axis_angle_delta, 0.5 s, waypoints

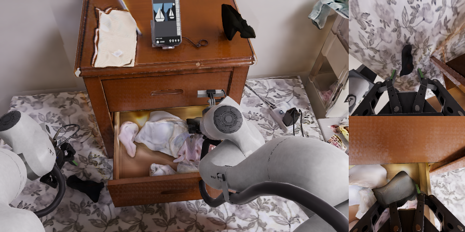R 497 -109 215, 50 4 -86, 8 -100 0, 54. L 379 357 139, 6 -17 -98, 92 -38 12, 70. Camera -118 15 1123, 60 -1 -80, -2 -100 0

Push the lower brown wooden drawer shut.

right position: -1.8 0.1 6.4; rotation: -0.40 0.79 -0.45 0.3; gripper: 1.3
left position: -4.1 -5.7 9.3; rotation: 0.15 -0.54 0.83 9.2; gripper: 7.0
